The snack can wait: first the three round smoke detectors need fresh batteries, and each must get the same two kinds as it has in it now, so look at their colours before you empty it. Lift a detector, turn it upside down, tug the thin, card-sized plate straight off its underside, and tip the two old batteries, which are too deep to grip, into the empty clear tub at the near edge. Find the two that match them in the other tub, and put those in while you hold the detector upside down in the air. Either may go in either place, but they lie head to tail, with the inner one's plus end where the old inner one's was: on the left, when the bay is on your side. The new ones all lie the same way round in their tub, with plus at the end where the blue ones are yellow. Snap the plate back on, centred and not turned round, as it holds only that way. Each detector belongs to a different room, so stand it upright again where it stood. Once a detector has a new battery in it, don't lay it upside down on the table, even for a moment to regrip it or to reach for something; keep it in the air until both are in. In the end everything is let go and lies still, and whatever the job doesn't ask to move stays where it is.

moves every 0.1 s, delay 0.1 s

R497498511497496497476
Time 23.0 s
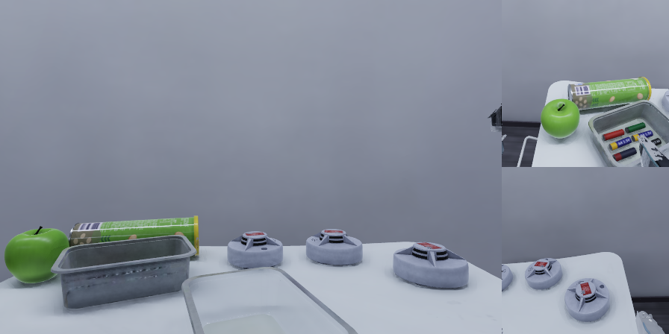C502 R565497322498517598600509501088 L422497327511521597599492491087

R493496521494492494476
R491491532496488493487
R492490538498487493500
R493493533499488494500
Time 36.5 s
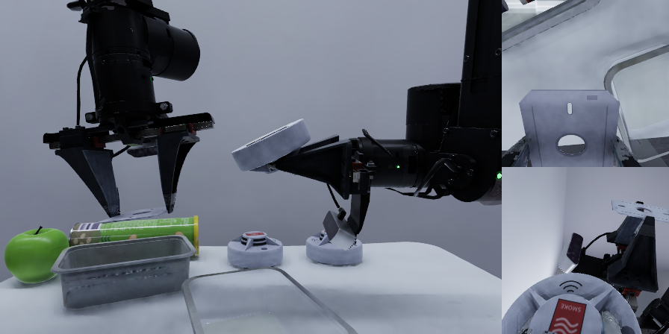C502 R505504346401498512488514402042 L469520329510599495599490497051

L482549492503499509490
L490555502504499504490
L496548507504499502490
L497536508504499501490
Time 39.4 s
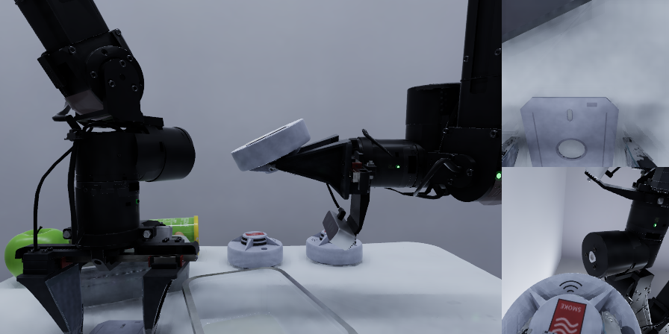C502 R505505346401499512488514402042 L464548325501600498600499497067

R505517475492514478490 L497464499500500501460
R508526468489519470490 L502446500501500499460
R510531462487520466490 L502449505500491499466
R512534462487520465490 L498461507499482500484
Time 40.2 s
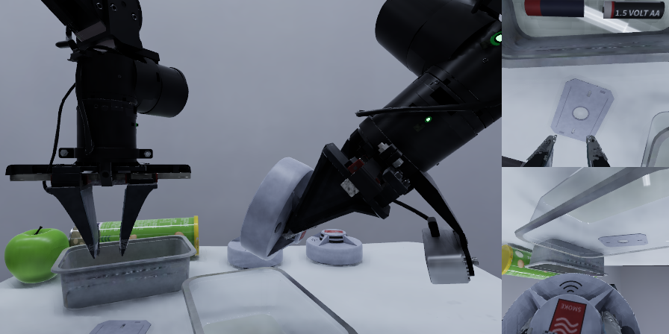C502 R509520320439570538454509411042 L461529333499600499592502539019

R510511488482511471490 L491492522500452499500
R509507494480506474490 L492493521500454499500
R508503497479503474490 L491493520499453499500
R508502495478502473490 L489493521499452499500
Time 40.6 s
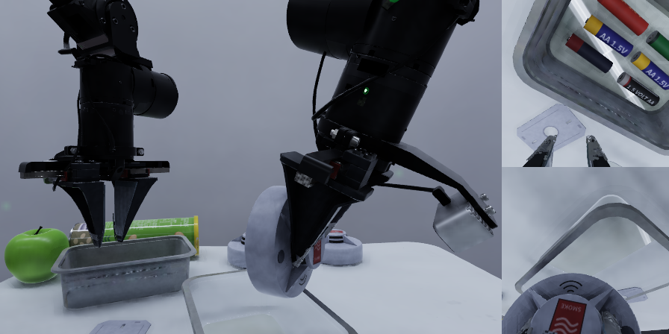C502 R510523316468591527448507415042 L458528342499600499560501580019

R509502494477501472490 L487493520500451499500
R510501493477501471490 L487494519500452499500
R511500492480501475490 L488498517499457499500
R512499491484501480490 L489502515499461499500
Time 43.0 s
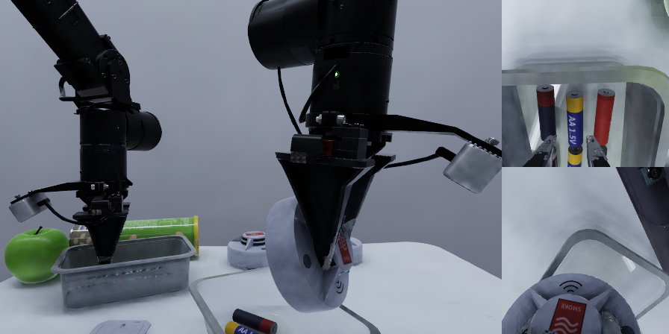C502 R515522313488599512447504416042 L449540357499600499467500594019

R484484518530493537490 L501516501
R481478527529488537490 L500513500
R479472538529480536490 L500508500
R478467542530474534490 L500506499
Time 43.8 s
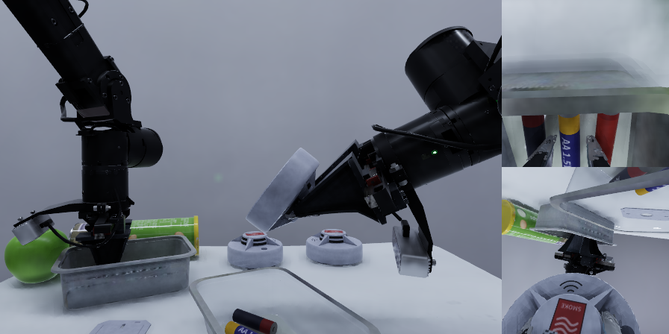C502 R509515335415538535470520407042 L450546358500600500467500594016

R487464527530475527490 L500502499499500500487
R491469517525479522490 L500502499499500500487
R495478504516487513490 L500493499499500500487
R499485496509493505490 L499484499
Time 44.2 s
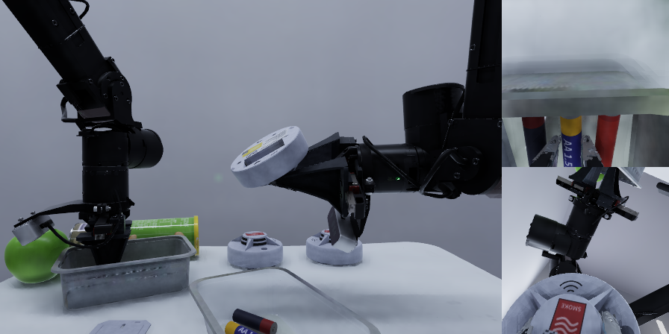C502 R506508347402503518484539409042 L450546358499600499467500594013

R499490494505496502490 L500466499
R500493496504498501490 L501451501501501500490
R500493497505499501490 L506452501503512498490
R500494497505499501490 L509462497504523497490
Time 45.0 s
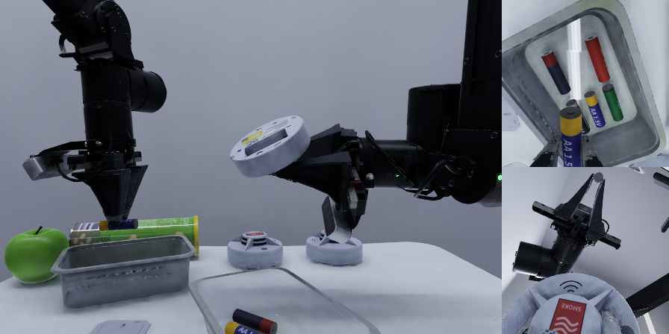C502 R506505346401497513488545412042 L455524356506600504514495599013

L518478498513547497490
L517479497514546497490
L517479496515546498490
L518478496517548499490
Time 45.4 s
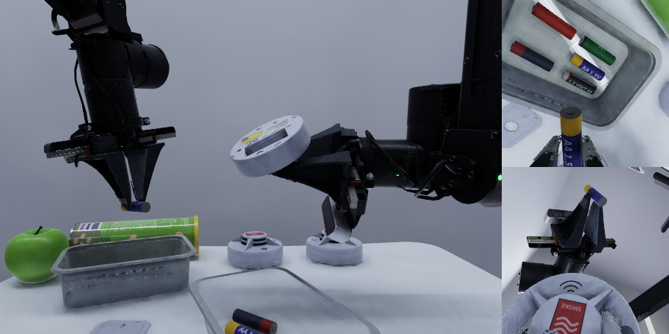C502 R506504346401497513488546412042 L461519353515598511560483578013

L519477496518548499490
L518476495519548500490
L517476495521547501490
L518476494522547501490
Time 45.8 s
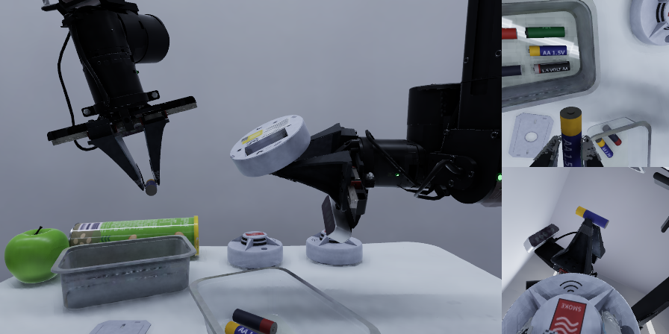C502 R506504346401497513488546412042 L468511349526595518594471518013

L517477494522545501490
L516478494522543501490
L516477494524543502490
L516476493526544503490
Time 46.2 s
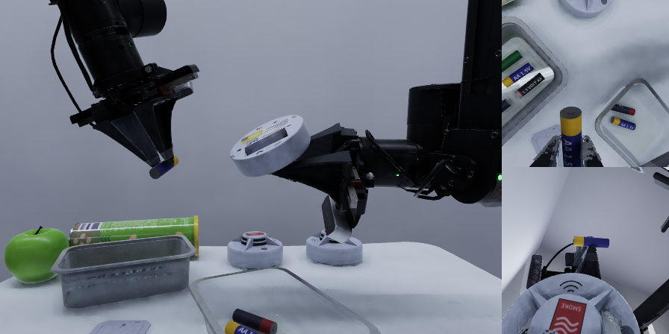C502 R506504346401497513488546412042 L473505345536590523588475459013

L516475492528544503490
L516475491529544503490
L516475490530543503490
L516475490531543504490
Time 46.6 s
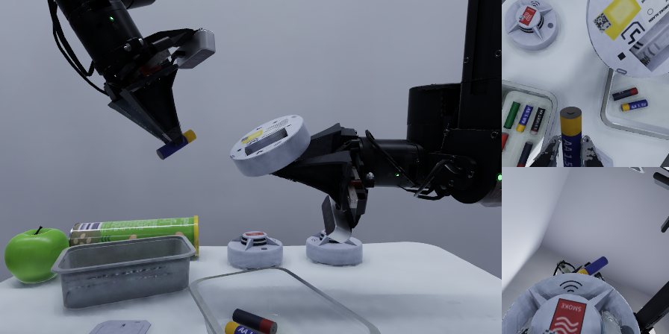C502 R506504346401497513488546412042 L477499341546584527552499415012

L517476490529539503490
L518478490527535503490
L529487490520524501490
L540494491513514500490
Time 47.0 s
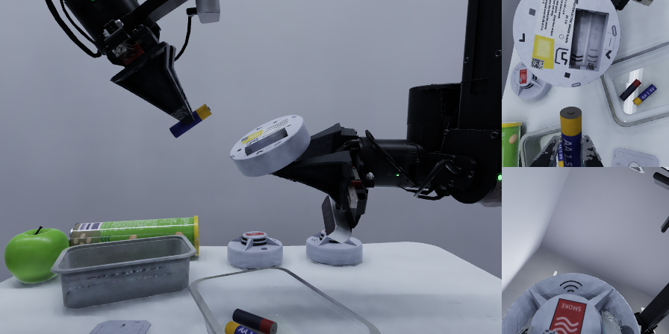C502 R506504346401497513488546412042 L483493337555578529508529405012

L544501494507506499490
L541504499504501498490
L530502504503498497490
L519501508503498497490
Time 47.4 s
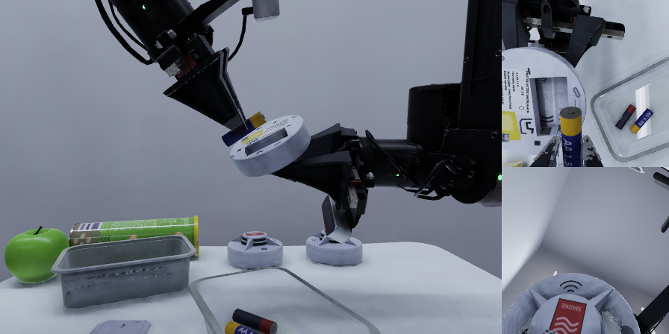C502 R506504346401497513488546412042 L497497332557577527497535406012

L509496508503498497490
L505493506502499497490
L504491504502499497490
L503492504502499497490
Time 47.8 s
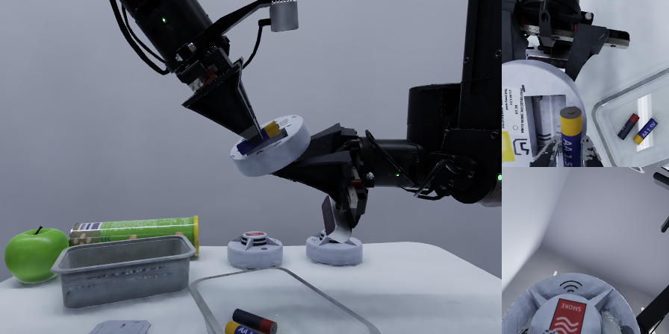C502 R506504346401497513488546412042 L500499333557577529498536407012

L503492504502499497490
L503492504502500497490
L502494503
L502495501
L501496500
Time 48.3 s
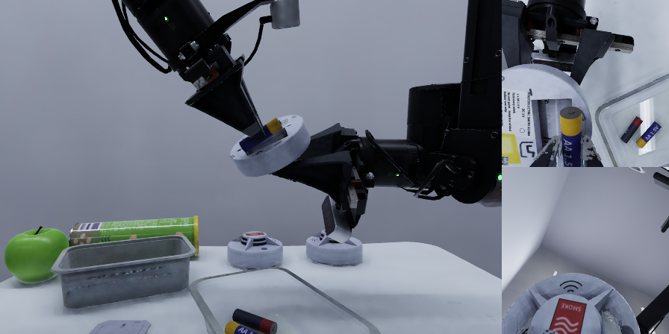C502 R506504346401497513488546412042 L500498334558576530499537407012

L501497500
hold
hold
hold
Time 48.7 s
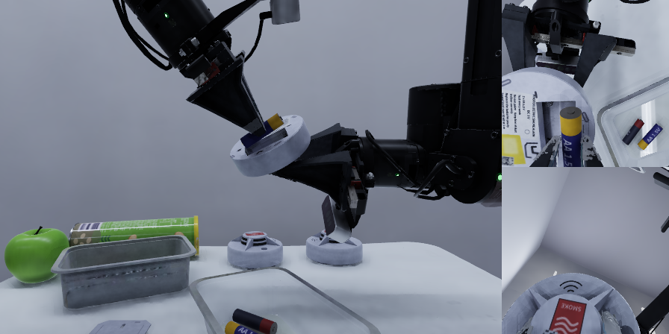C502 R506504346401497513488546412042 L501497334559575530500538407012

hold
L502501504500499501490
L503502507499498501490
L501504506
L499508503
L500509502
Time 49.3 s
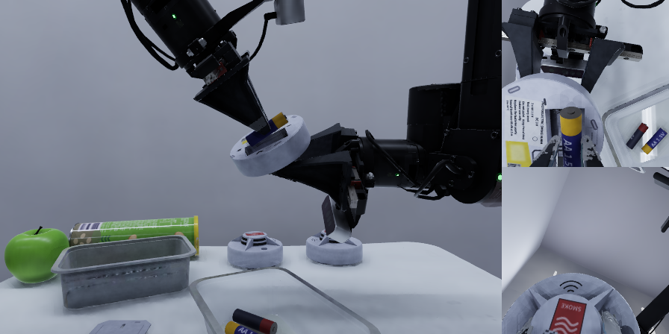C502 R506504346401497513488546412042 L502496336559575530500537407013

L498508502
L495507502
L496507502500498504490
L498506502500498506490
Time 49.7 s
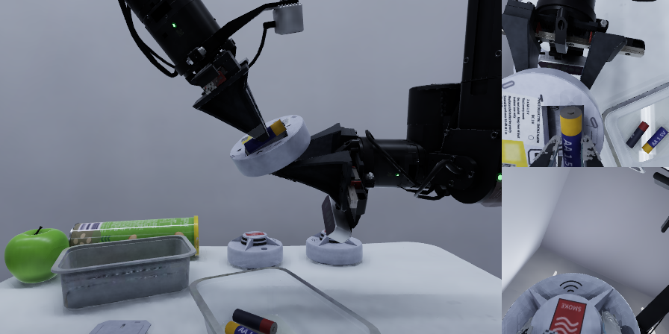C502 R506504346401497513488546412042 L501498337558576531501537407013

L499507501500497508490
L499508501499496509490
L498507501499497507490
L497506500499498504490
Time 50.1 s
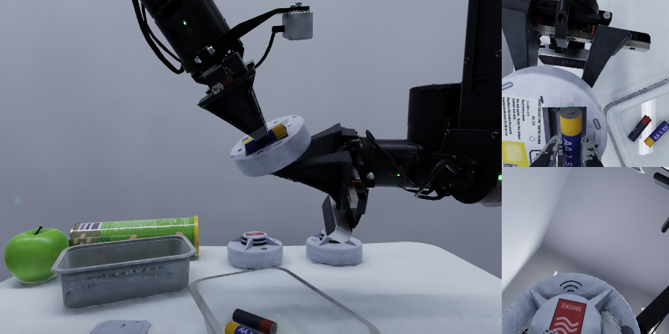C502 R506504346401497513487546412042 L502498337552579532501538407013

L497506500499498503514
L497506500499498503507
L497506500500499503500
L497504500
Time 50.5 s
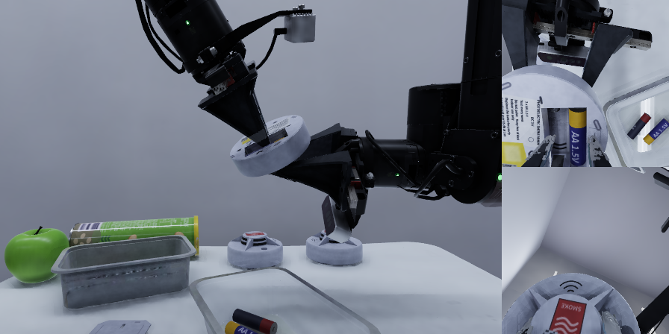C502 R506504346401497513487546412042 L502499337550580533501537407020

L498503500
L499503499
L499502499
hold
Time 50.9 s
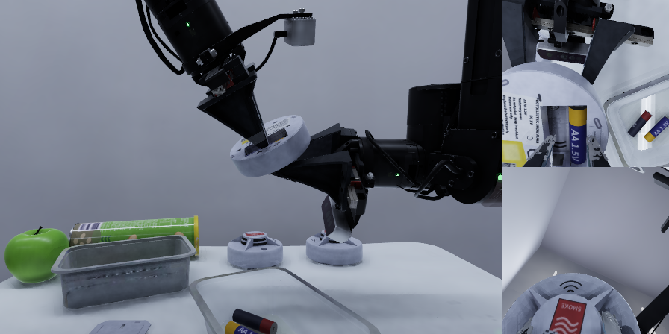C502 R505504346401497513488546412042 L501500337549581533501537407020

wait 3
L496494498
L492488495
L475482497
L461481501
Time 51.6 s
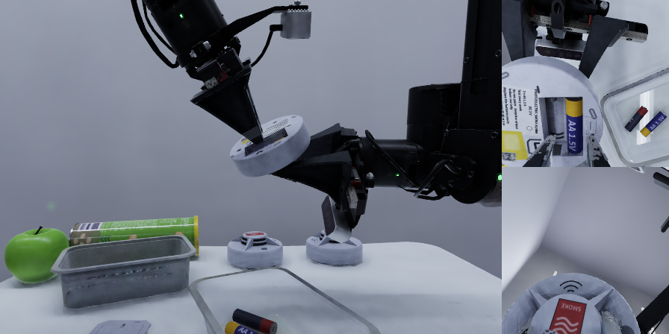C502 R505504346401497513488546412042 L499497336548581533501537407020

L451491509497498502500
L449501512494498504500
R500500500497500500490 L452522517486494510500
R500500500494500500490 L457535520481490514500
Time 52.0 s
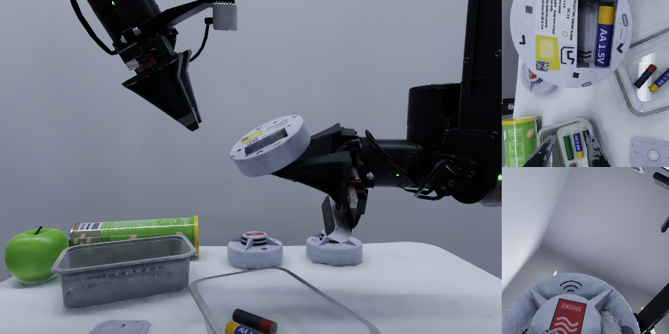C502 R506504346401497513488545412042 L480495342543585531505533406020

R500501500489499501490 L458543518477488517500
R500502500484499501490 L454543515475487518500
R499502500482499501490 L450541510475486518500
R499502500482499501490 L448540505474486517500
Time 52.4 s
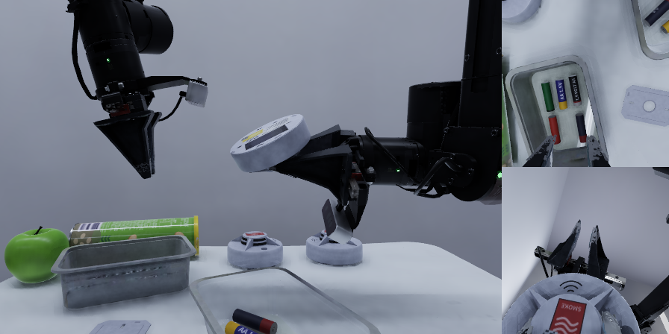C502 R506504346401497512488533407042 L463511350519598510516507402020

R500502500484500501490 L459541500479489513500
R500501500487500501490 L471542497485492509500
R499501500492500501490 L487535496492497504500
R499501500496500501490 L496528498497499501500
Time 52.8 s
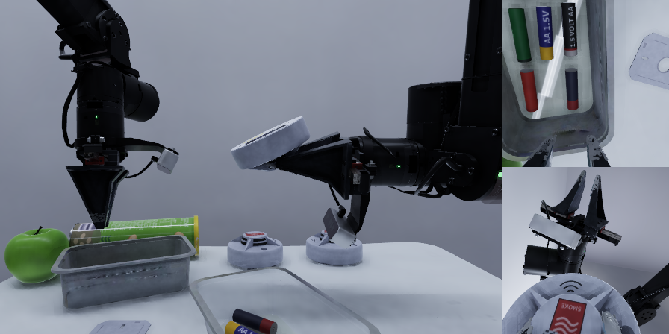C502 R506504346401498512488517402042 L449527351503599487529487405020

L500515500
R499502500 L500505500
R499503501
R499503501 L500500498
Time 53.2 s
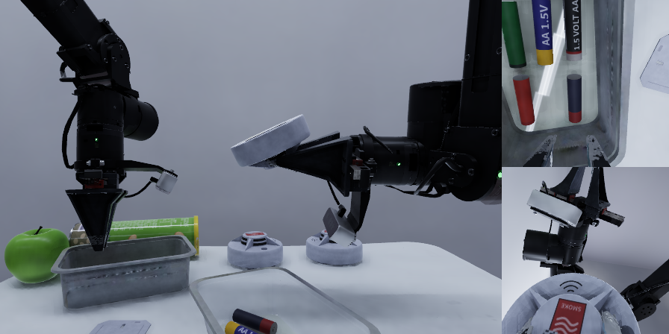C502 R506503346401497512488515402042 L448532351503599487530487405020

R500502500 L500499498
L500499498
L500499498
hold
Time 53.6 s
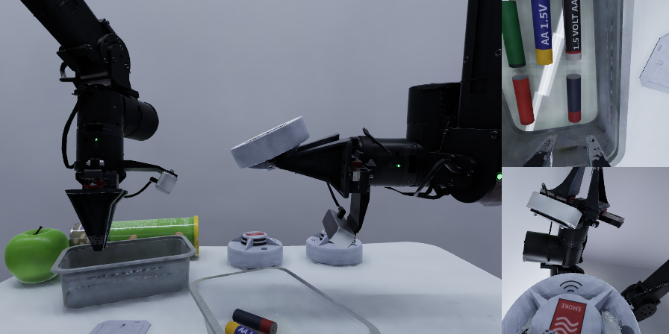C502 R505504346401497512488515402042 L448532351503599487530486405020

hold
hold
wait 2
L501508500
L501515499501500500500
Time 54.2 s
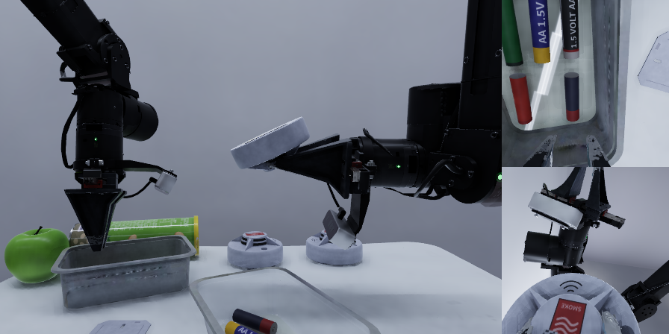C502 R505504346401497512488515402042 L448532350502599486530486406020

L501526498
L502532499502501501500
L502528500
L502521501
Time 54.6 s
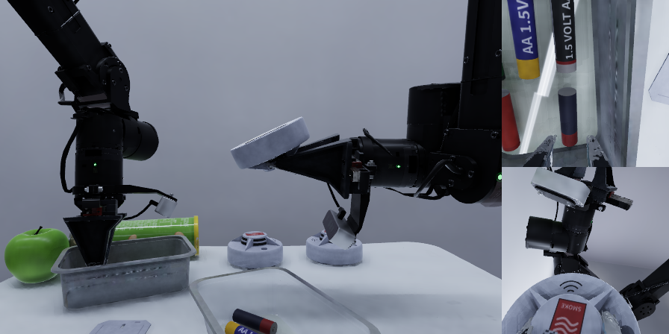C502 R505504346401497512488515402042 L449542349502599487529487405020

L500514502
L499511501
L499507500
L499504500
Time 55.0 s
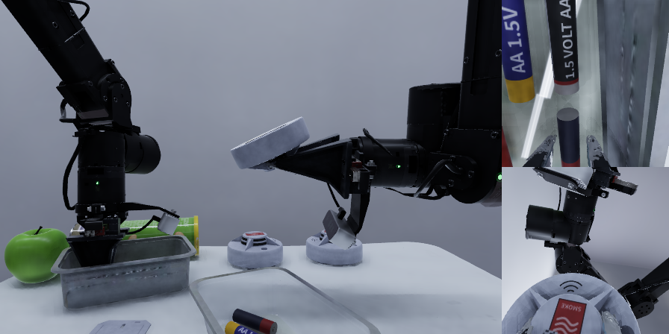C502 R505504346401497512488515402042 L449546349503599488529488405020

L499502500
L498502500
L498502500500500501480
L498502500500500501480
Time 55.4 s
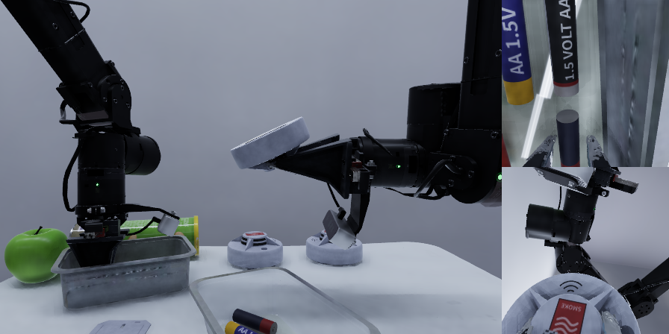C502 R505504346401497512488515402042 L449546349503599488529488405016

L499501500500500501487
L499501500500500501487
L499492500500500501487
L499483501
L500465501
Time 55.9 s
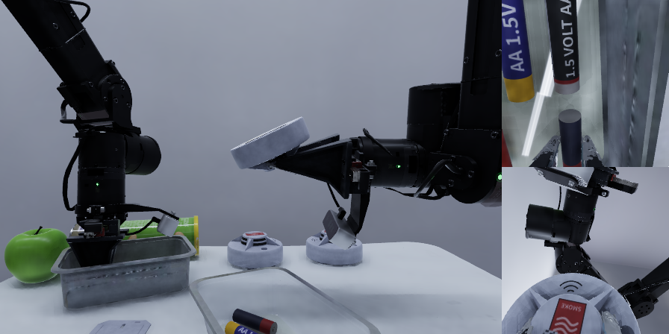C502 R505504346401497512488515402042 L449546349502599488529488405013

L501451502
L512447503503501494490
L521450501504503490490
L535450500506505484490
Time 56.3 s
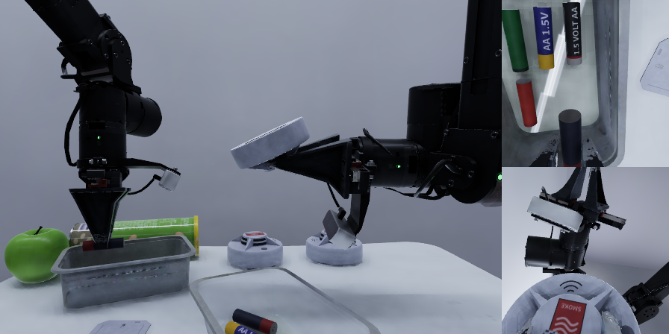C502 R505504346401497512488515402042 L451530351504599491528490405013

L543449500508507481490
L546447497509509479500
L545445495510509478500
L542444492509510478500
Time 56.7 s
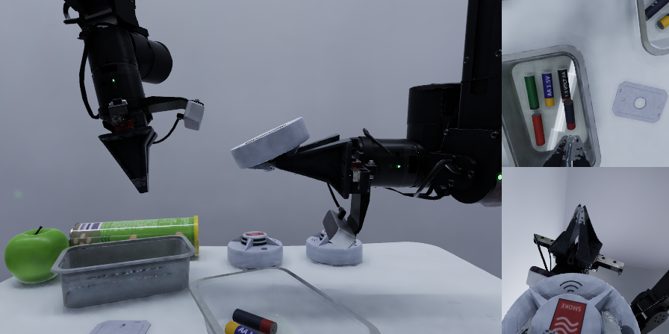C502 R505504346401497512488515402042 L465512351525597499519494402000

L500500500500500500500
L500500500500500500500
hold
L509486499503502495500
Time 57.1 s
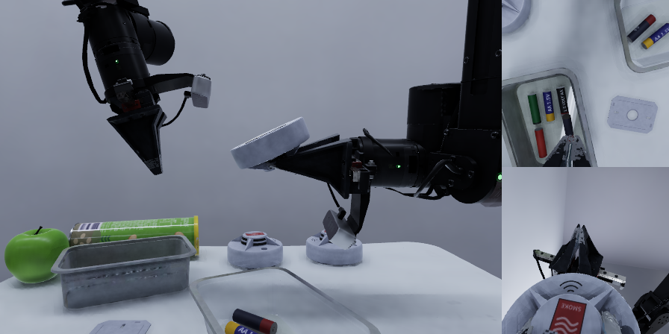C502 R505504346401497512488515402042 L469507350530595501515496401000

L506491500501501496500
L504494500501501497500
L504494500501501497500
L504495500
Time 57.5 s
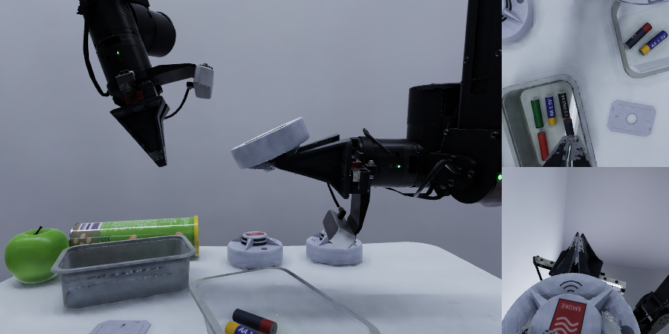C502 R505504346401497512488515402042 L470506350532595502514497401000

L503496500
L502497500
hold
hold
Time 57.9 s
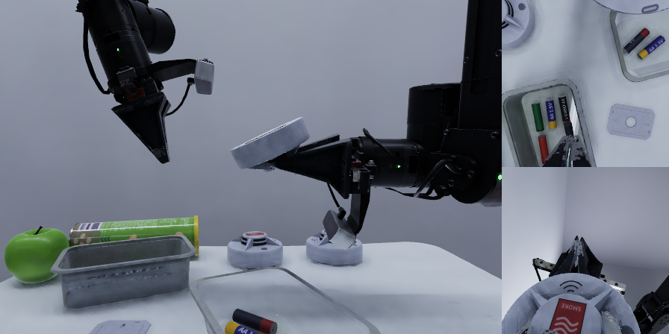C502 R505504346401497512488515402042 L470505350534594502514497401000

hold
L490510502498498501519
L480520505497496501519
L465534506494493502513
L457544505493492503500
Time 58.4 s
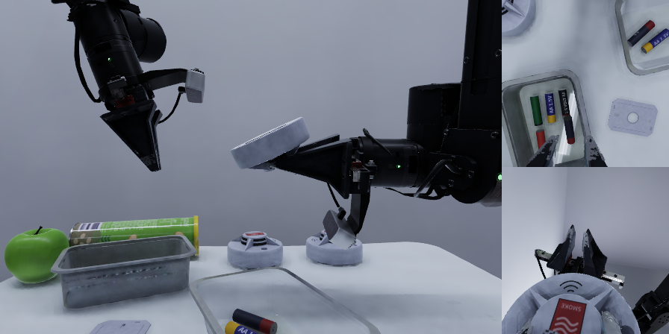C502 R505504346401497512488515402042 L466509351534594501518495402017

L458548501493492503500
L464546499494493502500
L482537499496496501500
L496530500
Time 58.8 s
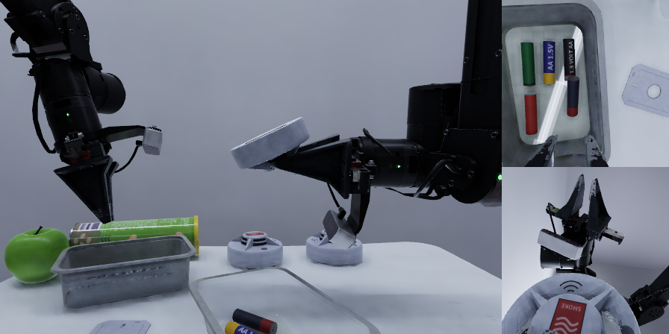C502 R505504346401497512488515402042 L450525351531595496529487405018

L503516500
L502507499
L501503499
L500503498
